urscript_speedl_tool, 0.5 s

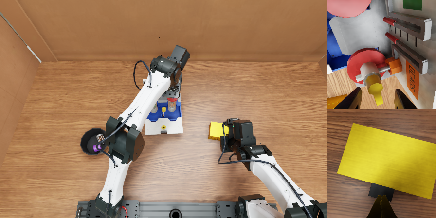R 264 844 292, -4 86 51, 100 0 8, 0. L 35 727 467, 11 95 30, 15 -32 93, 34. Camera 923, -1 89 46, 100 1 0

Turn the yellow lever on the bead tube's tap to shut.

speedl(in_tool([0.000, 0.000, 0.000, 0.00, 0.00, 0.00]), a=5) # right
rq_move(254) # right
speedl(in_tool([-0.001, 0.000, 0.001, 0.01, 0.00, 0.00]), a=5) # left
rq_move(160) # left
